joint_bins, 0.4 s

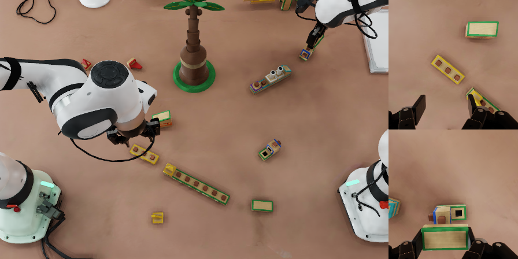R joints -9 17 22 -130 -12 144 -29, 519 -416 92, 0 -1 -100, 78 -63 1, 64. L joints -38 -20 -38 -158 -18 139 -73, 111 169 164, 0 -1 -100, 22 -97 1, 65. Camera -236 -6 1048, 40 2 -92, 0 -100 -2

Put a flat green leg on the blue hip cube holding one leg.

128 130 128 129 127 129 129 67 128 128 128 128 128 128 128 184
